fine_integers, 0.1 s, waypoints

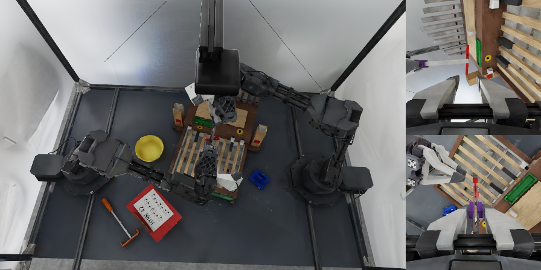R 126 -42 265, -32 14 -94, 89 39 -25, 20. L 56 -8 192, 94 -3 -33, -32 16 -93, 29. Camera -283 6 998, 43 0 -90, 4 -100 2
12563,-4221,26456,-15593,-23117,943,2006,5600,-822,19190,-12995,15676,-9577,2888

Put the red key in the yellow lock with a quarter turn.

12563,-4260,26493,-15546,-23192,903,755,8358,-751,18741,-12469,15811,-9446,2899
